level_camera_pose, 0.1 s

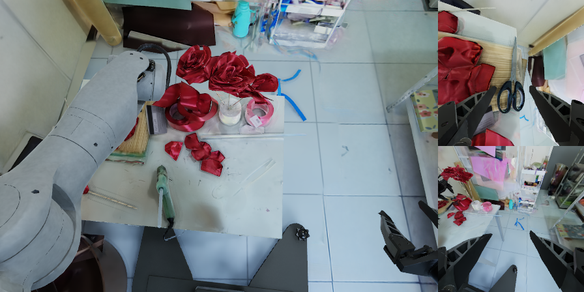R 347 531 52, -14 58 80, 99 2 16, 82. L -228 685 395, -27 87 42, 10 -41 91, 72. Camera 734, 1 95 32, 100 -1 0
R587633263486558580599502516082 L443671349473587542510459591072

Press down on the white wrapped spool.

L444666346472586542510459591073
